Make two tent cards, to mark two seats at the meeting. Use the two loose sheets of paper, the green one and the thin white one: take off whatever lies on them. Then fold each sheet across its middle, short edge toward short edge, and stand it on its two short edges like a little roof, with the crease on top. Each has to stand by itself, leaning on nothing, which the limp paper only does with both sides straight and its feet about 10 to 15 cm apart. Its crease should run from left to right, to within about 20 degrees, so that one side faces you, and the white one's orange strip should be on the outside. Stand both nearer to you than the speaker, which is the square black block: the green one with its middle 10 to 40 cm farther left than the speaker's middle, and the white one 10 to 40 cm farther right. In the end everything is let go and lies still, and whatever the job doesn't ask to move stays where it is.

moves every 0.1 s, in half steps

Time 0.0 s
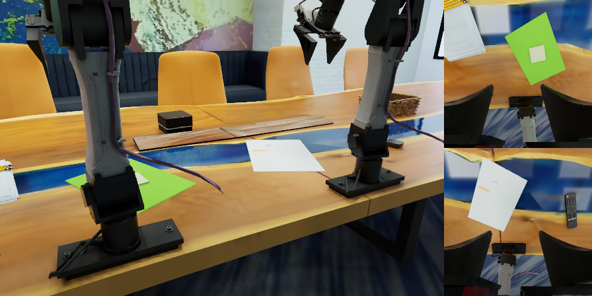C520 R575516501481589542590499543087 L415515426481589542592501540087

L509524506493498498500
L520550513488494494500
L537594525479488489500
L546620530473482488500
L555642533465476484500
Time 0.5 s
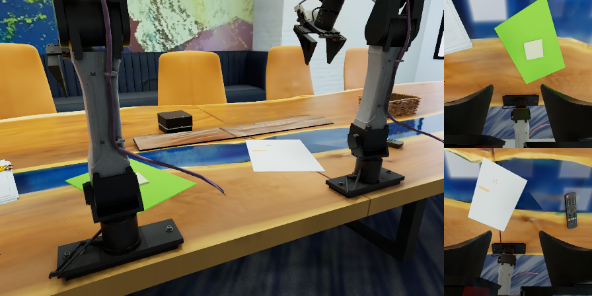C520 R575516501481589542590499543087 L422532431487595530591499541087

L555654536462472483500
L556664538460470480500
L561664537461468479500
L551654531469472483500
L544644525478476487500
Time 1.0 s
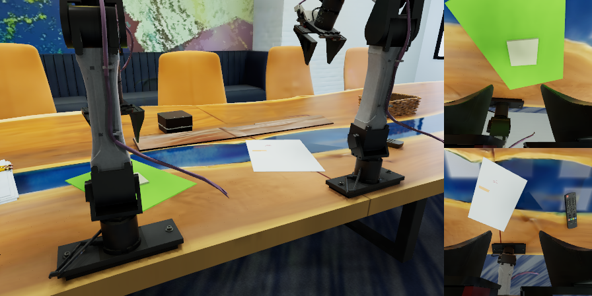C520 R575516501481589542590499543087 L433566439497600503584501554087

L528610511486482491500
L520582503492488493500
L511544502498494497500
L508520501
L508510501
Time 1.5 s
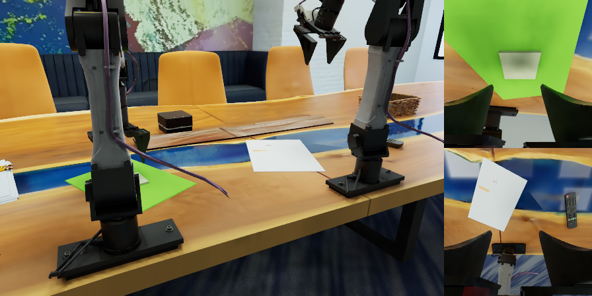C520 R575516501481589542590499543087 L435578439498600498581502558087

L508508504
L508508501
L508508501
L507506500
L506504501
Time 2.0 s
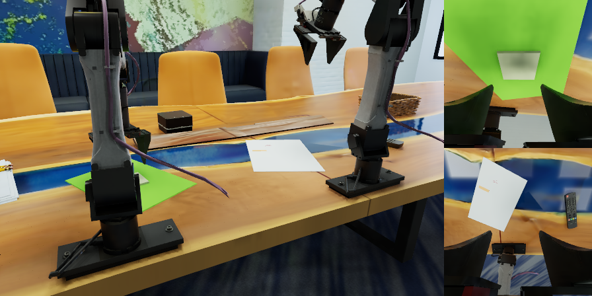C520 R575516501481589542590499543087 L436579439499600498581502558087

L504502502
hold
hold
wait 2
L498520501
L498538501
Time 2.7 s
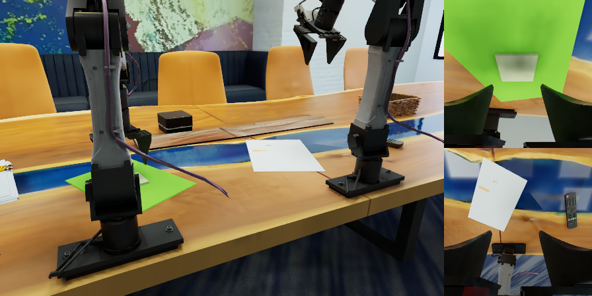C520 R575516501481589542590499543087 L436581440499600500581501559087

L502552496
L502552493
L502538493
L501526494
L500512497
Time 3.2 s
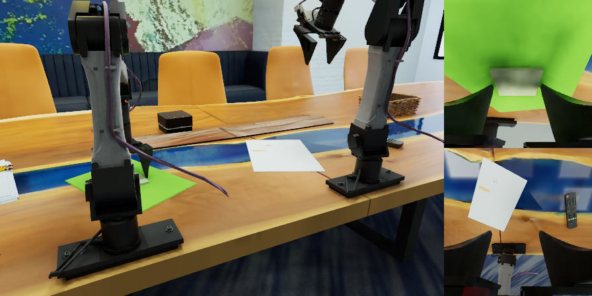C520 R575516501481589542590499543087 L436590440499600498581501559087

L500504500
hold
hold
L500500500499500498482
L499500498499500498482
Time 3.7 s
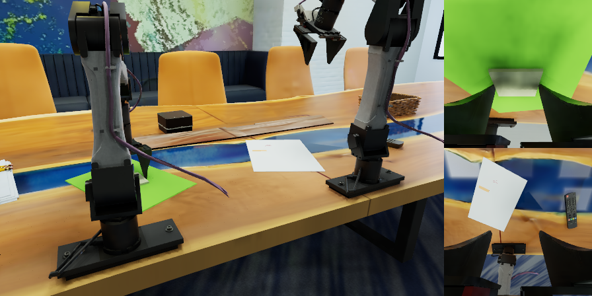C520 R575516501481589542590499543087 L437590440500600498581501559078

L499500498500500500489
L497500500498500501492
L497500500498500501492
L497500500500500500492
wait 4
L499478498
L499454498
L480426487
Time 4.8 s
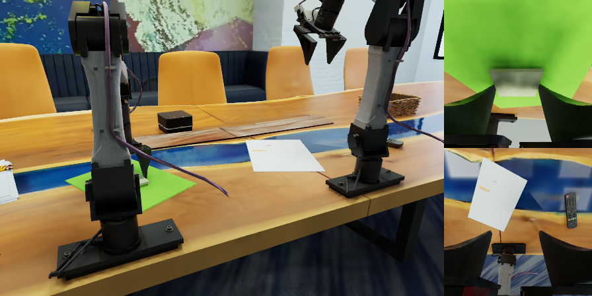C520 R575516501481589542590499543087 L437589437502600493581503558077

L459404486511500504490
L424416460516500505490
L400438441518502507490
L389464414511506504490
L395482391504510502490
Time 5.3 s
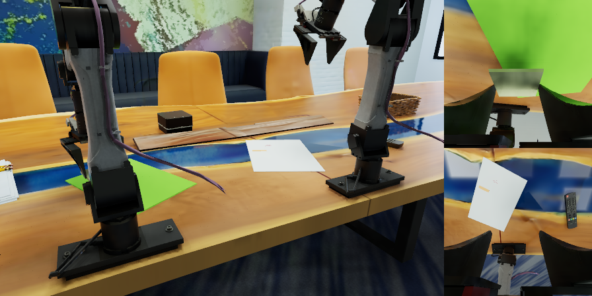C520 R575516501481589542590499543087 L421579425502600497577501564077

L397488387504514502490
L396486390505516504490
L414510410505518504490
L432536426504518505490
L463554458504518505490
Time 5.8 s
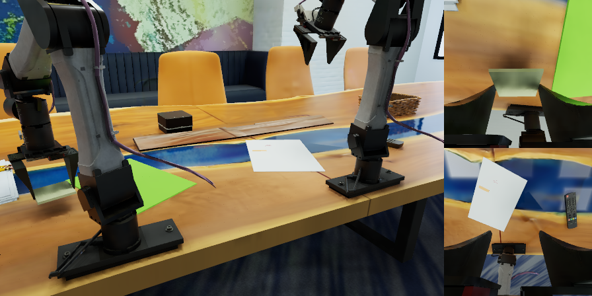C520 R575516501481589542590499543087 L402582407501600499578500563077

L486560475501514502490
L501548484499510498490
L502530489499506498490
L497512492
L495504494
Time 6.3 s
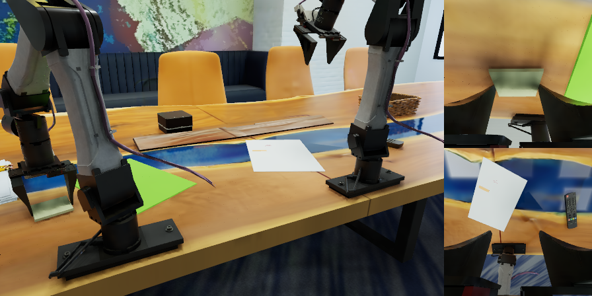C520 R575516501481589542590499543087 L402590405502600498581500559077

L498502494
L498502494
L499500496
L499500496
L499498496
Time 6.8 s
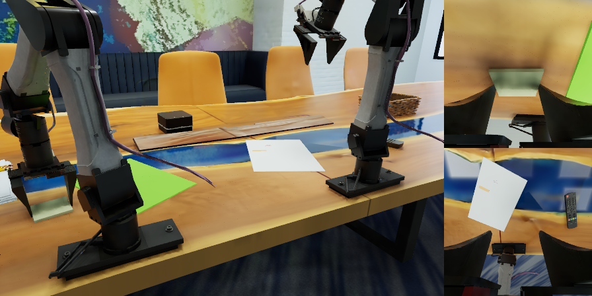C520 R575516501481589542590499543087 L401591405501600498581500558077

L499498496
hold
hold
hold
hold
hold
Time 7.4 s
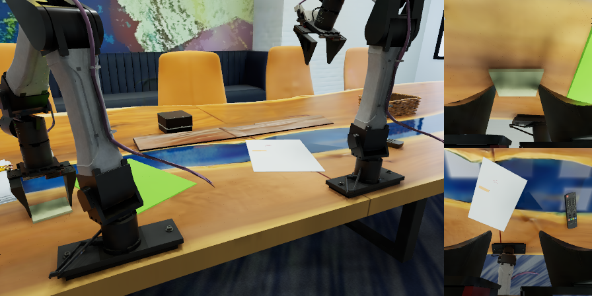C520 R575516501481589542590499543087 L401591404501600499581500558077

R476510491500498500460 L500486500498500501514
R452522484498494501460 L501476502498500501510
R413536465498492501460 L500454503501498502507
R391538452501492502477 L494436509504498505500
R372544441502494503485 L489428526518496517500
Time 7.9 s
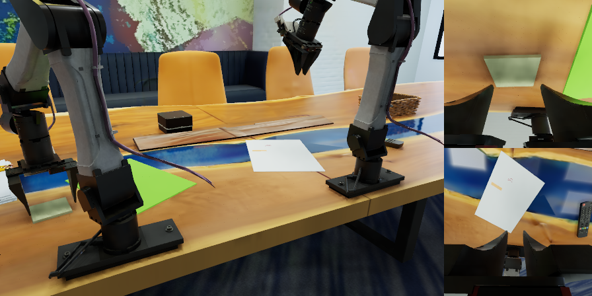C520 R557525496477590536584500554026 L404586402504600497581499558086

R367548440502496503500 L489428541528492527500
R366554439500498503500 L504442545536488531500
R364556443500500503500 L521464547539486528500
R360564448498500501500 L538478547539486525500
R360570448497500500500 L539480548541484524500
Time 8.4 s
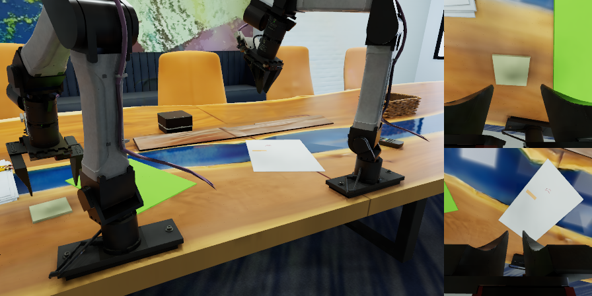C520 R525538482470590532576502565025 L404578408479596519577504563086

R360570448497500500500 L539478548541484524500
R358566449497498500500 L538478547539482525500
R352560451498496501500 L535478543537482525500
R341546455500494507500 L532478539536480528500
R336536456503494510500 L528478537535478529500
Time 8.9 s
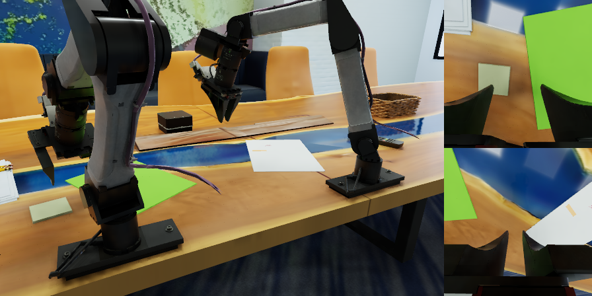C520 R496557469472593523569502572025 L411574417458580543573502568086

R335536455504492512500 L527480532533476530500
R334540453503492510500 L521486527531476527500
R335542452501490512500 L516490521528474527500
R353550456502492509500 L507508512521476521500
R371554460500492507500 L502524506515480516500
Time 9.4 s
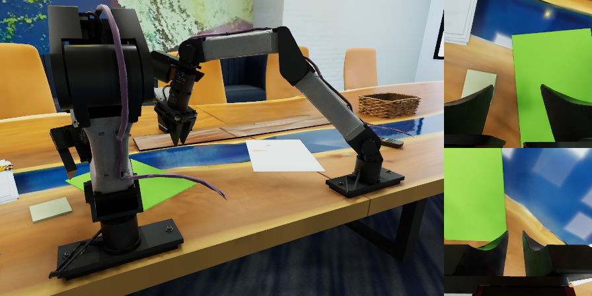C520 R464571458469593519561504579025 L416574423441560554568501573086

R413550475500496507500 L497528500507484510500
R446544488501500512500 L499526498502488503500
R473514498500502510500 L498512501501492502500
R492498499501504504500 L501504504
R494486499 L503496508
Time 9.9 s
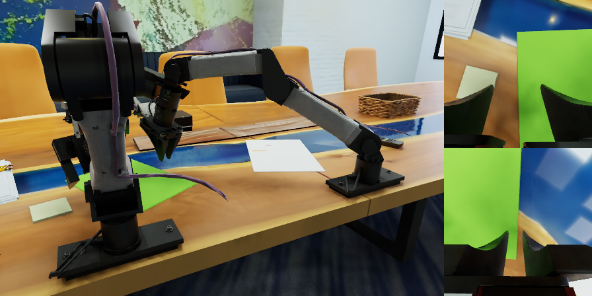C520 R456580456467592519559505580025 L416579422437558551564502577086

R494486499 L504494509
R493486500 L503494508
R490484500500502507500 L503494508
R490486500502502506500 L500494507
R492486499 L500494507
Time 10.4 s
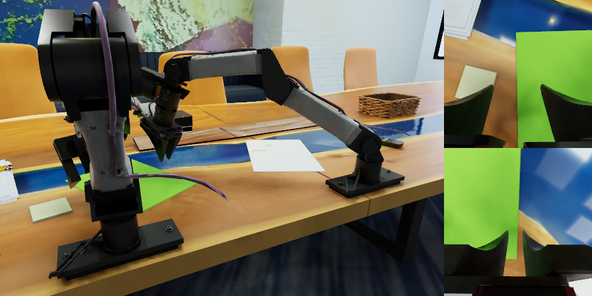C520 R456580456467592519560506580025 L416579422436557551563502577086

R494488499 L499494506
R494488499 L499492506
R496488501 L499492506
R496488501 L499494506
R497488502 L498494504
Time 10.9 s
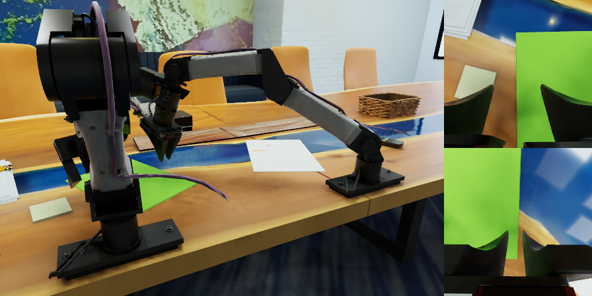C520 R456580455467592519561505579025 L416579422436557551563501578086

R497488502 L498494504
R496488501 L498492504
R497490500 L498494504
R498492501 L498496504
R502496499
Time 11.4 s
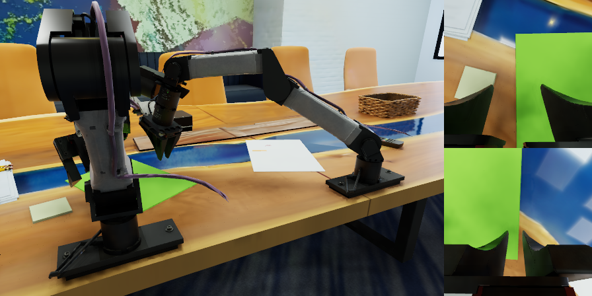C520 R455579456465592520561506579025 L416578423436557552563501578086

R502496499
R503496500
R502496499
R502496499
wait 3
R503518500 L503518500500500500460
R501536502 L502536499500500500460
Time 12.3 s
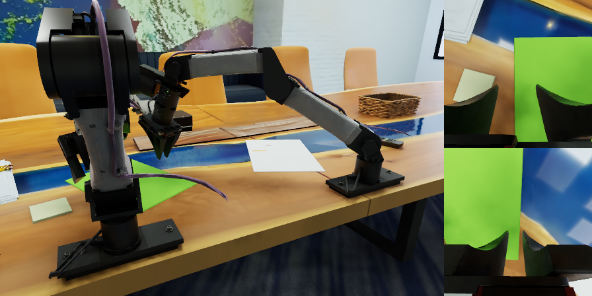C520 R454579456463591520560507579025 L415577425435554554563499578058

R506554501 L503556490496500498460
R513568500498500491500 L508576474489498496478
R516564501498500491500 L510572470488500494487
R514552499497500492500 L511558472489500496500
R516538501498500494500 L511542474490500497500
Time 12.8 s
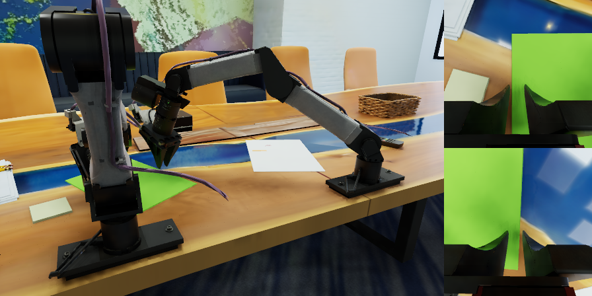C520 R454586456463591520560507579025 L415584426435554554563499578026

R511526502 L511534474490500497500
R511518502 L509528476492498496500
R508516501 L507526477492498496500
R508516501 L507526477492498496500
R510516500 L507524477493498498500
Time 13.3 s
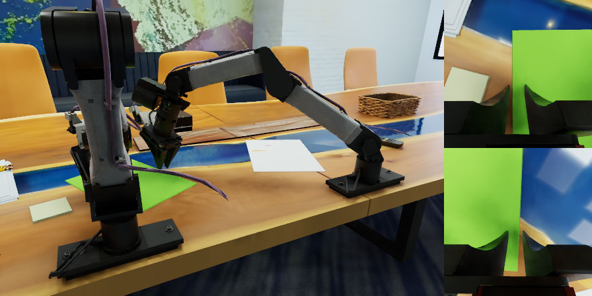C520 R455587456464591520560507579025 L415586425435555553563500578026

R508516501 L507520480493500498500
R506510501 L503512488
R501504502 L502506493
R501504502 L502506493
R502504499 L502506493
R502504499 L502506493
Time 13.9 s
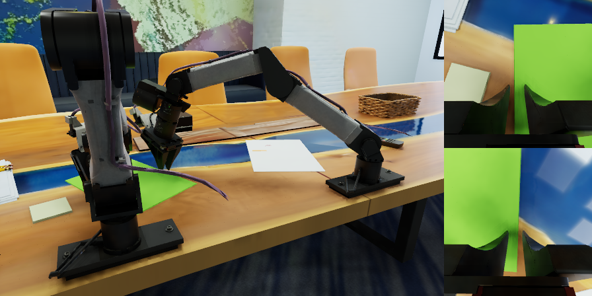C520 R455588456465591520560506579025 L416587423436556552563500578026

R502504499 L501506494
L501506494
L501506494
L502504496
L502504496
L500504497
L500504497
L500504497
L500504497
L500504497
L502504499
L502504499
hold
R500500500500500500475 L502502499500500500474
R500502500500500500475 L502502499500500500474
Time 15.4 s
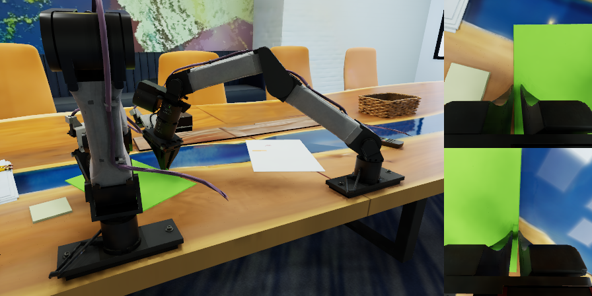C520 R456589455465592519560506580010 L416587423436556552563500578011

R500502500499500498490 L500502497500498500489
R500500500500500500492 L500500500500500500492
R497500500500500500492 L500500500500500500492
R500500500500500500492 L500500500500500500492
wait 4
R503488500502502499492 L497490502500502500492
R506476501502504499492 L494478505500504500492
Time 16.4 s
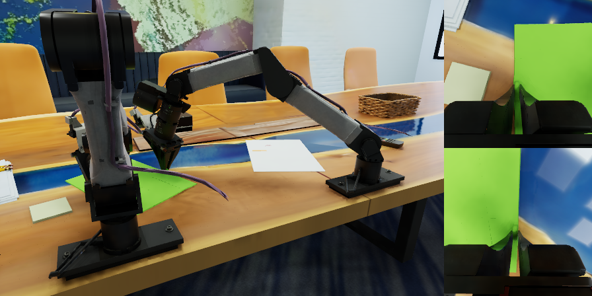C520 R456589455466592519560506579009 L416587423436556552563500578009

R508464497508512507492 L491468514494512492492
R509450496518520517492 L483456523489518486492
R518440491529530521492 L476442538484526482492
R524436489535538523492 L473430551483534481492
R528438491543546527492 L472418566480540477492
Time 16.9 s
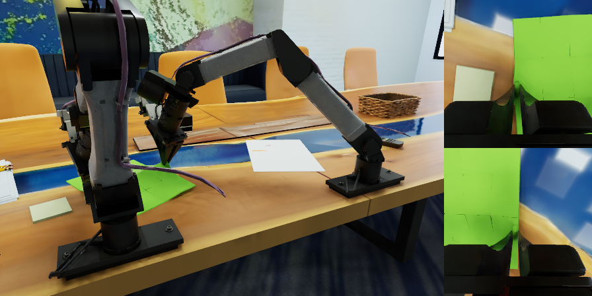C520 R458580450457585532567506574009 L415584422452577543570504571009

R531442494549552528492 L474410578481544475492
R529442498553554530492 L474402585482546476492
R523438500556554530492 L471398590483544478492
R519436505558550534492 L471402585483540481492
R518434507559546535492 L472410579484534482492
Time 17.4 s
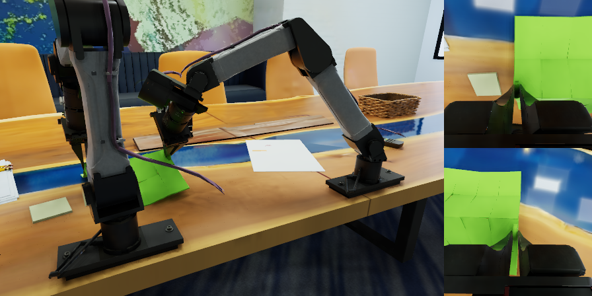C520 R461571445457562566583498556009 L413573428483596521586504551009

R516438511557538535492 L475422569485526484492
R512438513557530535492 L477430563484520485492
R513448518556522530492 L483440553485512487492
R518452517554516524492 L485448549486508488492
R524460515549512515492 L490458543487504490492
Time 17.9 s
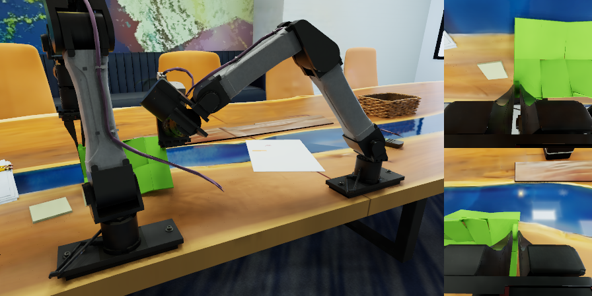C520 R459563445454526585589507545009 L411564431500600495590502544008

R528470511545508503492 L493468543490504490492
R533482510541508491492 L493474543495502494492
R536496511538508481492 L490478540499502498492
R532504509530508477492 L491480537503502500492
R529522505525508471492 L491482534504500502492
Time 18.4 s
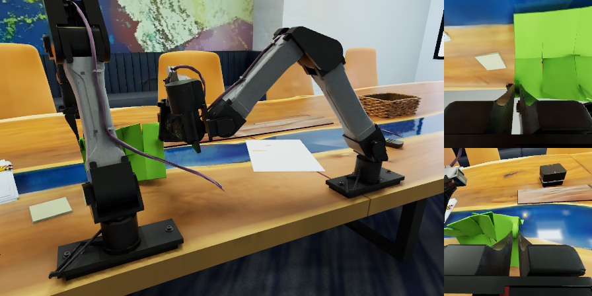C520 R459554446454503589588511546009 L412561433509598481591500542009

R524532505519508473492 L489488531506500505492
R521540504515508476492 L487490530508500507492
R518540504510508480492 L486490528510500507492
R517538502508508484492 L483488528512500509492
R516538501506506488492 L483488528512498509492
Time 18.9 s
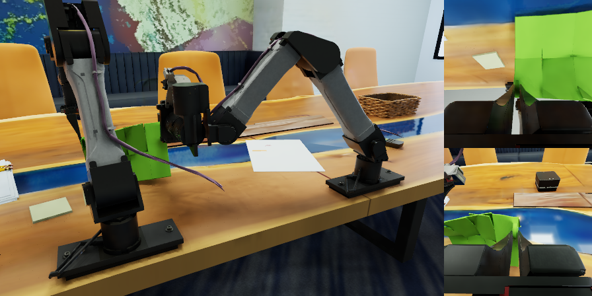C520 R461555447455500589589503545009 L413561433511597479591498542008

R513534500504506489492 L482488526510498510492
R508524501501504492492 L486490521509500508492
R506514501 L490496513505500506492
R503510500 L492498506
R502506499 L492500503
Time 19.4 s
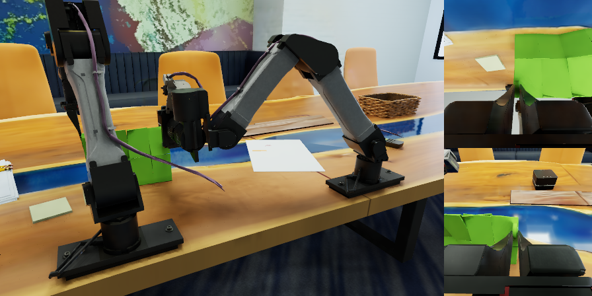C520 R462558447457501590590500543008 L412560436509598483591499542008

R502508499 L493500500
R500506500 L493500500
R500506500 L494500499
R500504500 L494500499
L494500499
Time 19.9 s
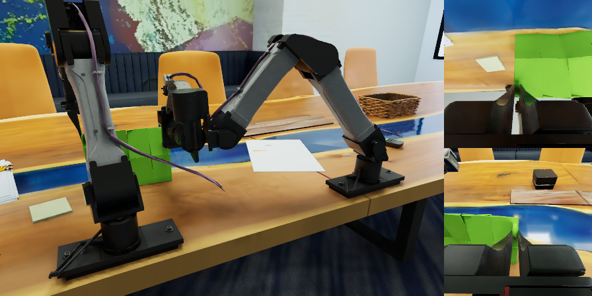C520 R462558447457501590590501543008 L412560436509598483591499542008

L496500498
L496500498
L496502498
L496502498
L496502498
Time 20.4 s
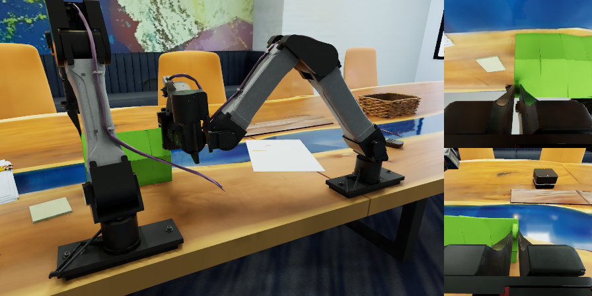C520 R462559446457501590590500543008 L412560437508598484591499541008

R501498504 L496502498
R501498504 L496500498
R500498503
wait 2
R501494502497500500492 L496496498504500502492
R504490502492500496492 L496492498508500504492
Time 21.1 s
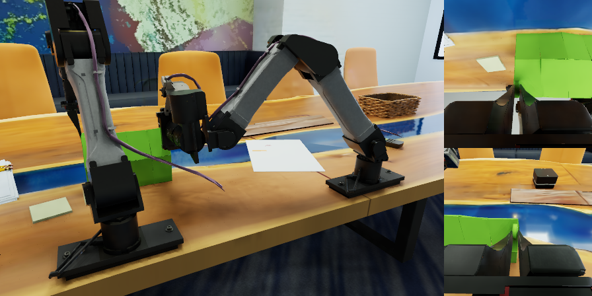C520 R461559446457502590590497543008 L412560437508598484591500541008

R504484499478500494492 L497486500521498511492
R506478498466500495492 L496478498532500516492
R500478497448504507491 L494478495545500523492
R497476502435510514491 L494486492551500527492
R490484507428514512491 L492494483556500530492
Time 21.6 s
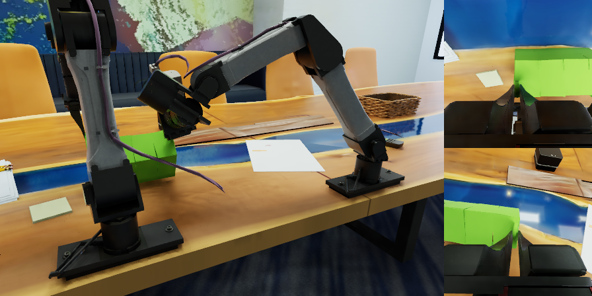C520 R464557445459529587588485546009 L412559440498599510591497542008

R486508505428512504491 L491500474553500530492
R484524502438510502491 L489504468542498526492
R485524497446506501491 L490508467531500521492
R488516491464504505491 L491514472515500513492
R491510494476504508491 L495514474505502506492
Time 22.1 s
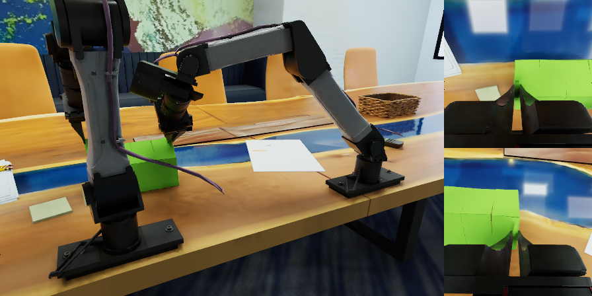C520 R463562446468559574590494544009 L412562440483590541591498542008

R494506495484502509491 L494512479
R495504496489502508491 L494512479
R499506498493502508491 L494508482497502502492
R503508498498502507491 L498508481494502499492
R506502498507502510491 L498504484485502494492
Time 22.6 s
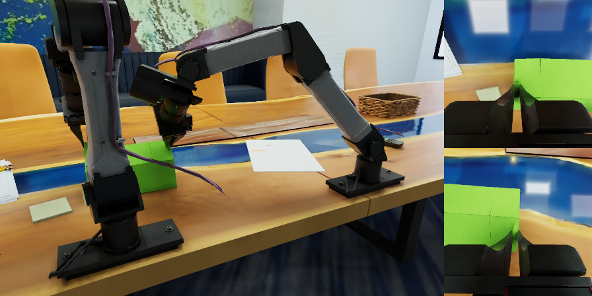C520 R462565446467558574590496543009 L411564439482590539590499543008

R508492497515502513491 L499502486474502489492
R508480497529502521491 L497494492465502484492
R510472487537498522491 L501494492457502480492
R512470483544496522491 L501494492451504479492
R513470485546496520491 L502498493450504478492
